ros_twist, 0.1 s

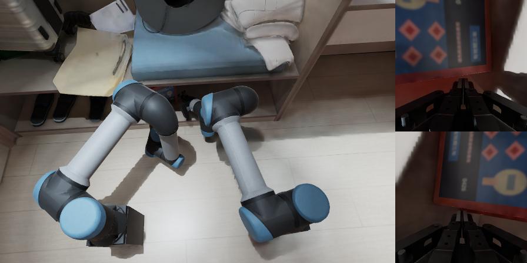R 722 63 62, 74 53 -42, 34 25 91, 1. L 662 229 58, 88 20 -42, -41 -9 -91, 1. Camera -108 -2 1175, 46 -2 -89, -6 -100 -1

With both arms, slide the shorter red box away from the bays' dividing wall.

right_twist: {linear: {x: 0.014, y: 0.016, z: 0.000}, angular: {x: 0.00, y: 0.00, z: 0.00}}
right_gripper: {position: 0.000}
left_twist: {linear: {x: 0.021, y: 0.006, z: -0.001}, angular: {x: 0.00, y: 0.00, z: -0.04}}
left_gripper: {position: 0.000}
